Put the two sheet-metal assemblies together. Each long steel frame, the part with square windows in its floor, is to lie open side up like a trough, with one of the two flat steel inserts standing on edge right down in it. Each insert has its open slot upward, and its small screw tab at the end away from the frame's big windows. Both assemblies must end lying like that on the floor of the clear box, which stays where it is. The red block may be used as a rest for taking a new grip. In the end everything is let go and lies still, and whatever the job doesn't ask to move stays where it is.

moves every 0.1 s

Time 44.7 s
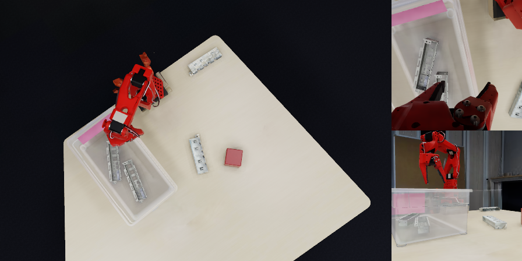C580 R456827303499600495410497457051

R536504498501483499500
R525503499501487500500
R525503501501487500500
R532503501502484500500
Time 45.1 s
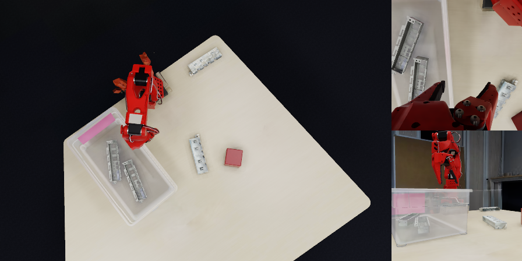C580 R468828302500600495420498440051

R523502501501487500500
R523502504501487500500
R530502506502484500500
R522502505502488500500
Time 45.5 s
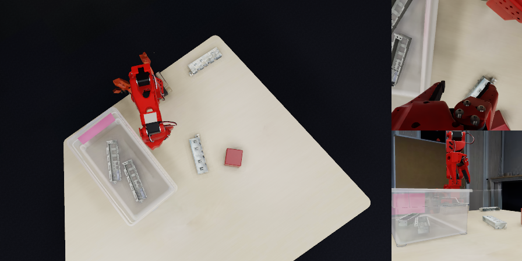C580 R479828303502600496434498425051

R521502508501488500500
R529502512501484500500
R522502509501487500500
R520502513502488501500
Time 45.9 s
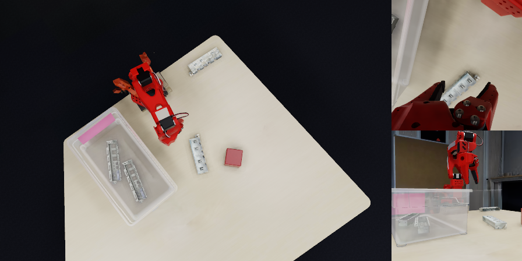C580 R487828307502600496447498416051

R525502518502485501500
R520502513501487501500
R518501515501487501500
R522501522501484501500
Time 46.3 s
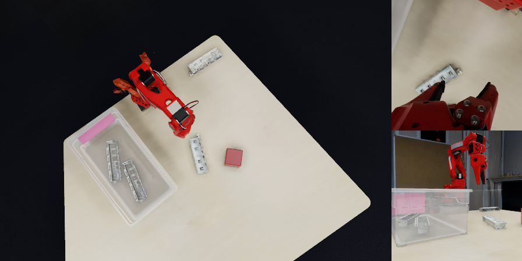C580 R497828314503600497466498406051

R516502517501488500500
R513502519501488501500
R517502526500484501500
R514502521500487501500
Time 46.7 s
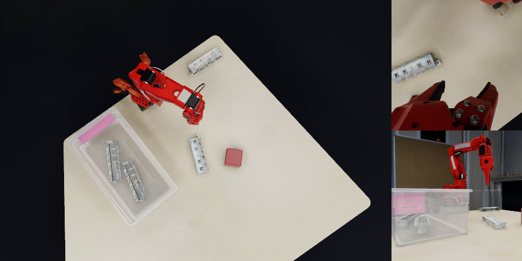C580 R503828323503600498484499401051

R511505521501488501500
R512509527501485502500
R509508523501487502500
R507511524500488502500
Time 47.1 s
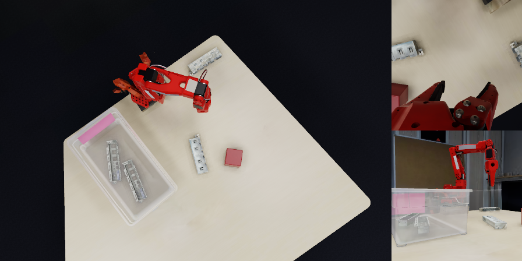C580 R508829332505600499502498400051

R507514529500486501500
R504514526500487503500
R502516525500488503500
R501520529500487503500
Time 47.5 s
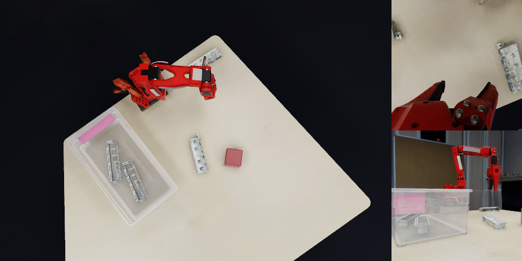C580 R512834343505600500520499402051

R500520529500486503500
R497520529500487503500
R495520529500487503500
R493520528499487503500
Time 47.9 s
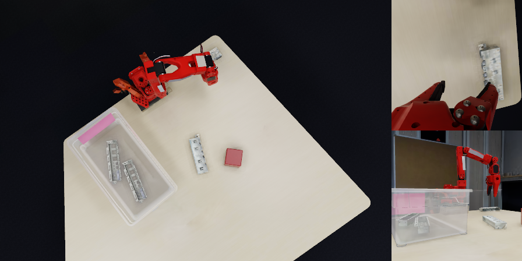C580 R512841355505600501538499407051

R494514516499492503500
R494511513499493502500
R494511514500494501500
R493512513499494502500
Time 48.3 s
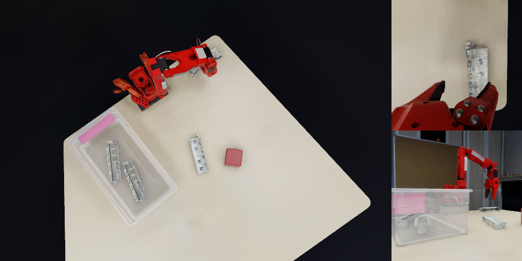C580 R511844362505600502547499412051

R493511510499495502500
R494509508499496502500
R495507506499496502500
R495507505499497502500
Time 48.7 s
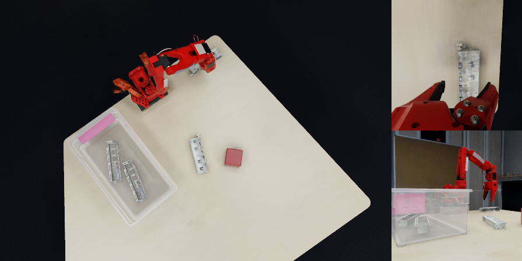C580 R509846366503600501552499414051

R496507505499497501500
R497506505499497501500
R497506505
R497505503
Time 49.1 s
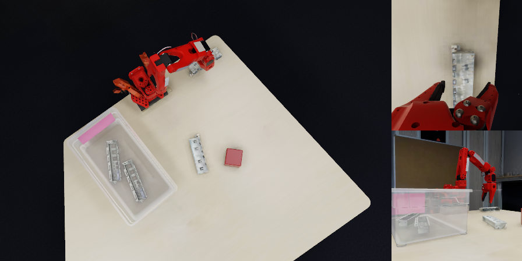C580 R508848367502600501554500416051

R499503501
R500502500
R500502500
hold
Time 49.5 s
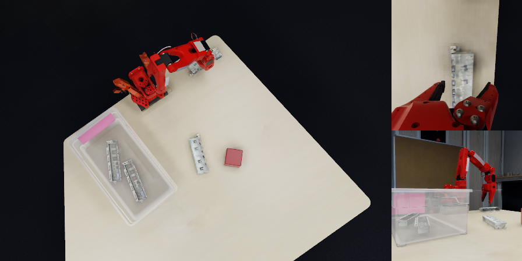C580 R507849368501600500554500416051

hold
hold
hold
R499514499
R498524499500499501500
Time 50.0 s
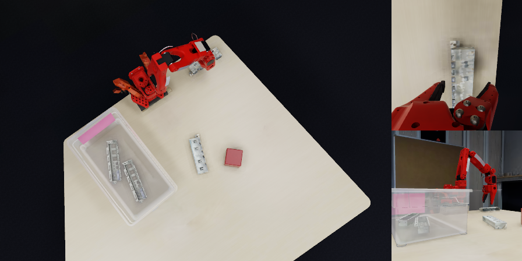C580 R509851369504600502554499416051

R496520497498499503500
R493512498498500503500
R494508502
R494507501
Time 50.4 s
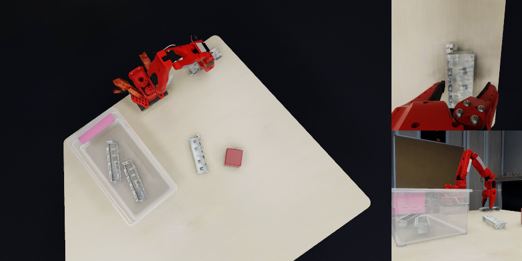C580 R508856369503600502554500416051

R495505499
R496503499499500501461
R496502498499499501461
R496502497499499502472
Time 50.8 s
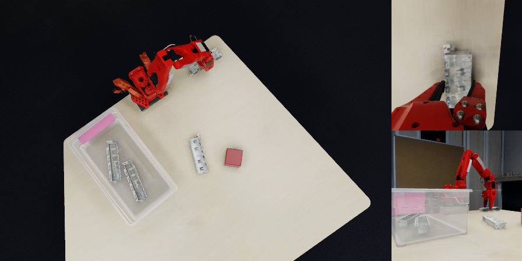C580 R508857370504600502555500416034

R496502497499500502480
R496502497499500502480
R497502497499500502480
R498486498499500501490
R499471500500500500490
R502478501
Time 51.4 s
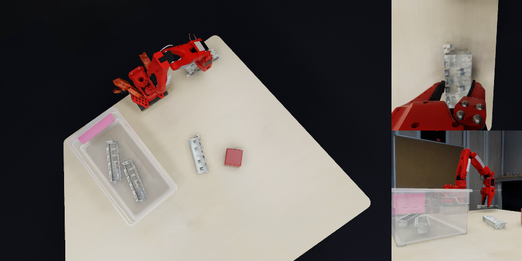C580 R505852368499600499555500416034

R506490504502500496490
R504496503
R504496503
R504496503
R504496503
R504496502
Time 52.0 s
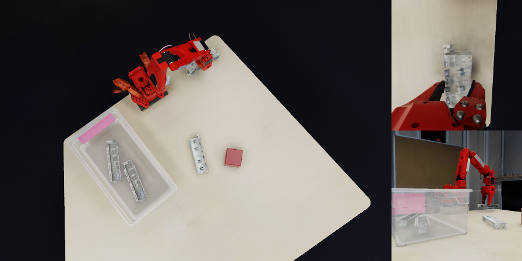C580 R506851368500600499555500416034

R503497502
R502499501
hold
hold
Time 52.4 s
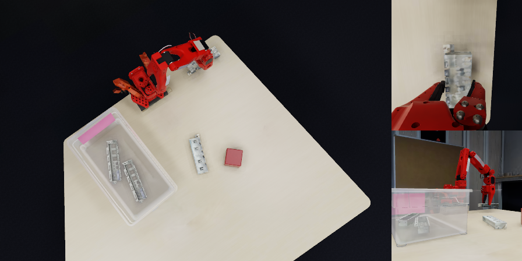C580 R506851369501600500555500416034

hold
R500500500500522500490
R500500500501545500490
R499500499501552501490
R497501498500550502490
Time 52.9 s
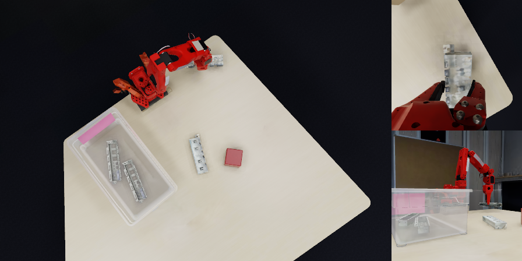C580 R508850369502600501495501400034

R497501499500550502490
R497502499500550501490
R497502500500549501490
R497502500500549501490
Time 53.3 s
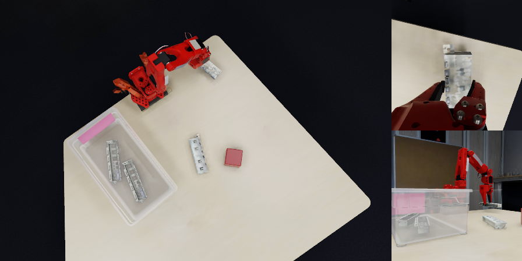C580 R508850369501600500427501431034

R509500489500535500490
R519498478500521500490
R515499482500512500490
R515497482500511499490
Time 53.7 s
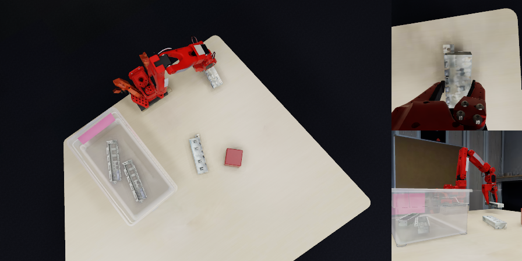C580 R513849364503600501410504456034

R519496476501514499490
R515497481500511499490
R512498480500510499490
R515497473500514499490
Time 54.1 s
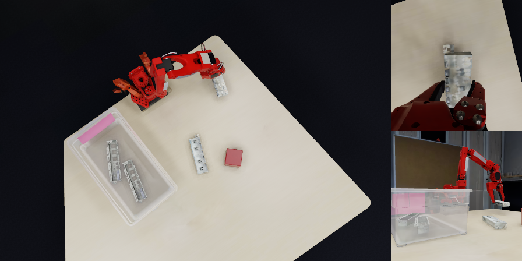C580 R520847355507600502404508473034

R513497477500512499490
R511498477500510499490
R513497471500513499490
R512497474500512499490
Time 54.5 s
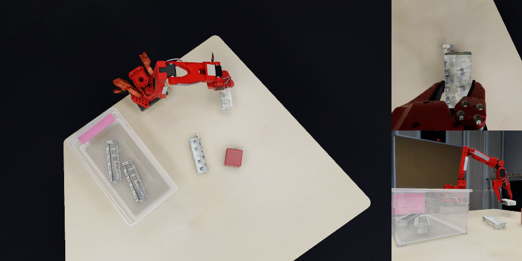C580 R526844345511599501401511491034

R511498474500510498490
R512498470500512498490
R511498470500512499490
R510497470500511499490
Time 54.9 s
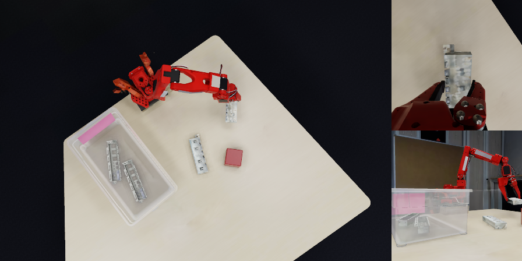C580 R531843334515599498401515507034

R510497467499511498490
R510497465499512497490
R507498465499511498490
R505498464499511498490
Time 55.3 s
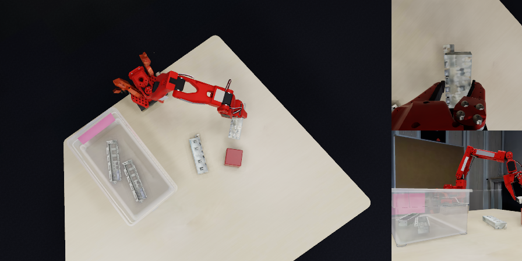C580 R535840320519598494405520523034

R504498463499512498490
R502500477499507500490
R500500477499506500490
R499500470499508499490
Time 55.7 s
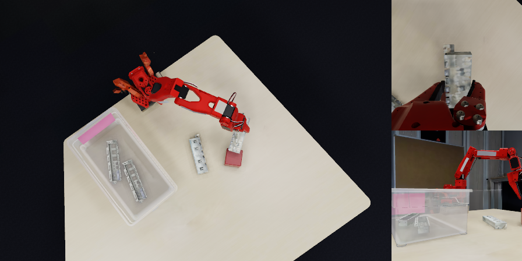C580 R536839309521597490409523534034

R498499461498511498490
R498501476499506500490
R497509481500505501490
R496515479500506501490
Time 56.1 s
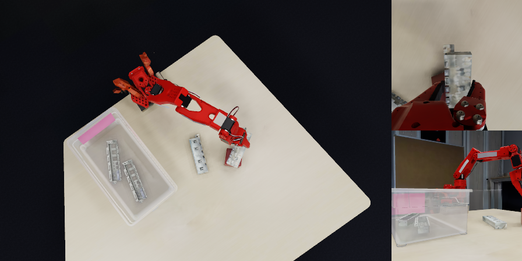C580 R536840299522597486413526543034

R496515484500504502490
R498510494
R499505499500499501518
R498504500500499501518
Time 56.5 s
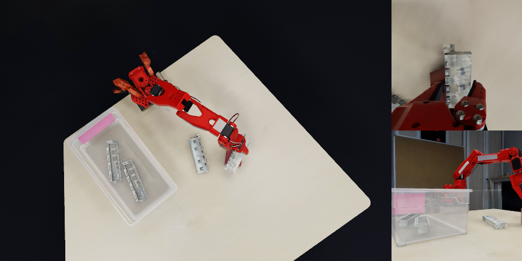C580 R535842296521597486414525545040

R498504501501500501515
R498504500501500501505
R497505500
R498505501
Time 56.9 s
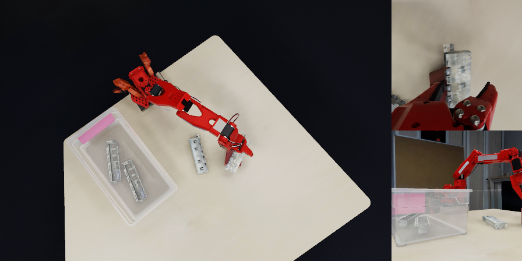C580 R535843296521597486414525545050

R498503500
R499499504496499493500
R498496509492499486500
R496494511490499482500
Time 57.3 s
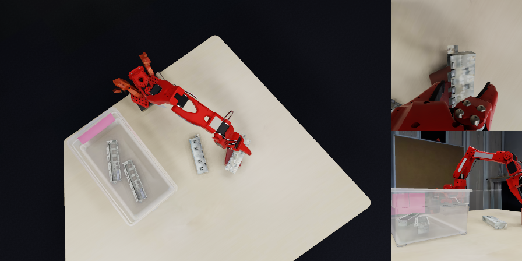C580 R534843297531593480417537543050

R496496510490500481500
R497499509491500483500
R498500507492500484500
R499501505492500484500
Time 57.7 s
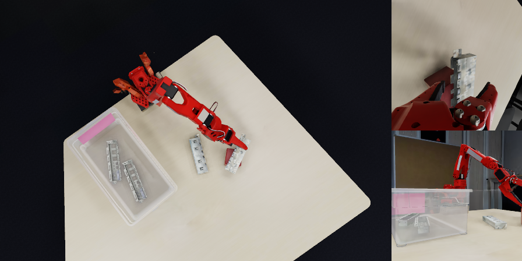C580 R533843299553578467430562534050

R500501505492500483500
R499503505493500484500
R498506506495500486500
R499506505498500492500
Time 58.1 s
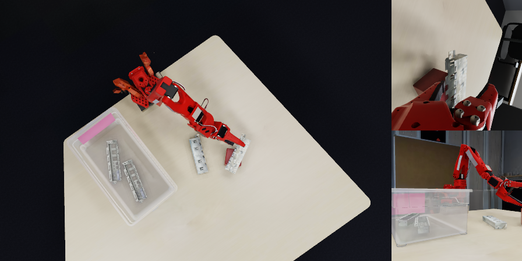C580 R534842300569559458447581525050

R498507505498500492500
R499504505494500486500
R498506506494500485494
R499505505494500484494
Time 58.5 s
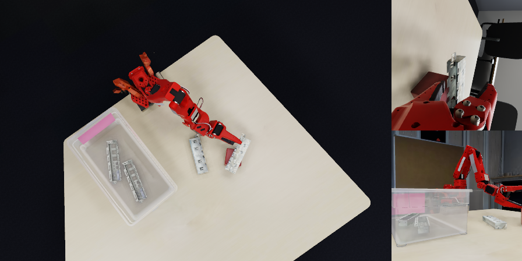C580 R533842301580538453465593515048

R499505504494500484500
R498506504494500485500
R500504503493500484500
R500503502493500483500
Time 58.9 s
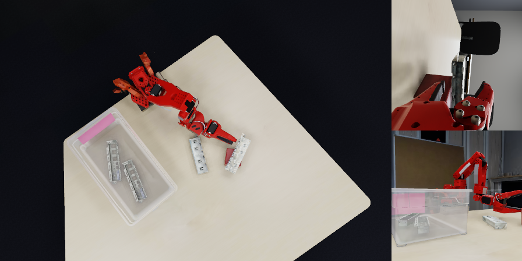C580 R532844302585514450486599505045

R501503502497499489500
R501503501501499497500
R502499501
R502499501
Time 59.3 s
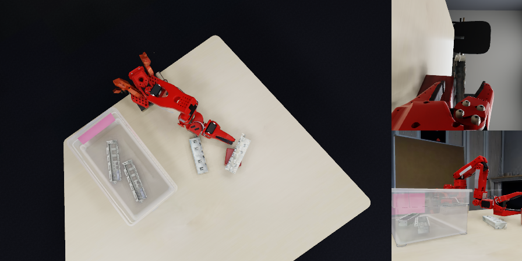C580 R532845302586509449491600503045

R502499501
R502500502
hold
hold
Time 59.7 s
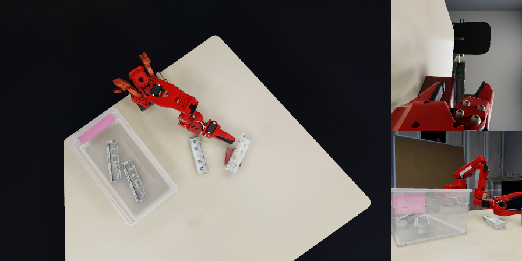C580 R532845303586509450492600504045

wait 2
R510499494
R517499490
R514499492
R505497497498500498500
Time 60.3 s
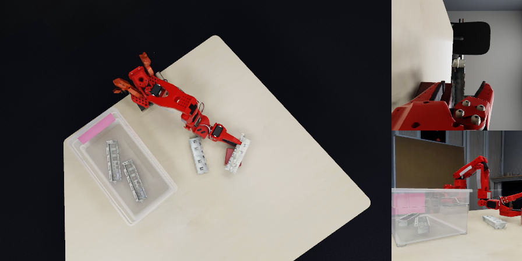C580 R537844300586508450492600504045

R501494500496500495500
R500493501496500496500
R499493501497500497500
R499496501498500499461
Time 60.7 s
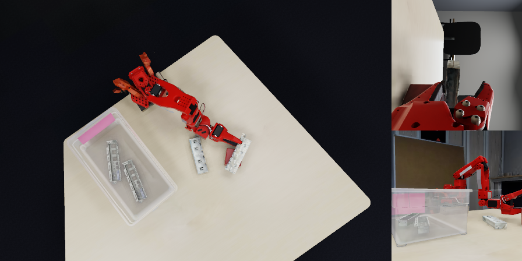C580 R537841300586501450499600500040

R499499500499500500461
R500501501500500501472
R499501501500500501488
R499501501500500501488
R499501501499500501488
R499492501
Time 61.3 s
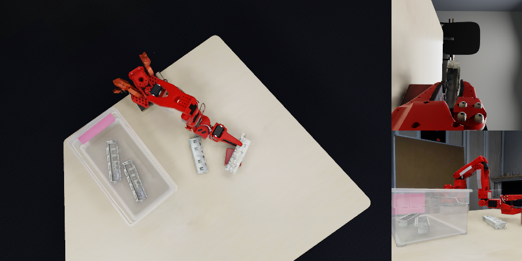C580 R537841300586501450499600500019

R499482500500500501490
R500485500
R501493499
hold
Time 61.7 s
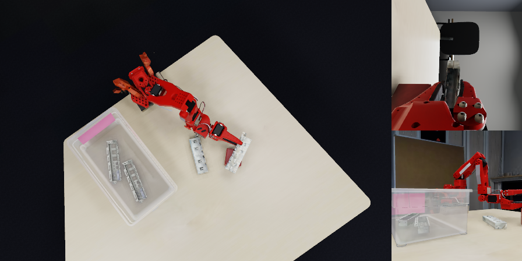C580 R537837300586501450499600500019

hold
hold
R488486489506506502490
R477473478512511504490
R471465473513515502490
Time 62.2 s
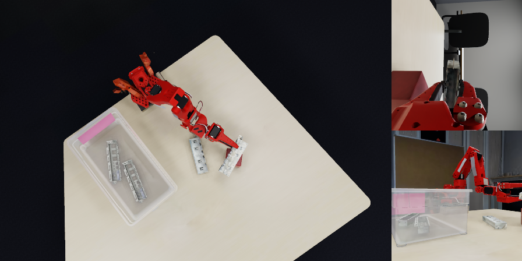C580 R532831295582512444493599511019

R471466475513515502490
R471467479513514501490
R470467480512515500490
R471470481511515499490
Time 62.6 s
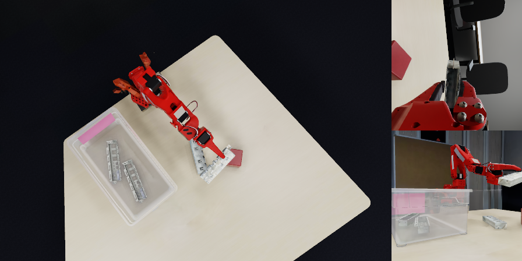C580 R521820288568529433492594533019

R472471481511515498490
R472477482511515499490
R473478482509516498490
R473487483510516498490
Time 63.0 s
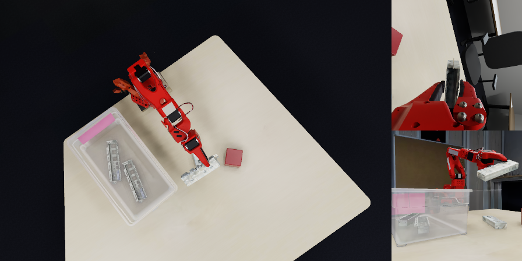C580 R510815282553544428498586551019

R473490483510516497490
R472495484510516498490
R473498485511516498490
R472499486511517498490
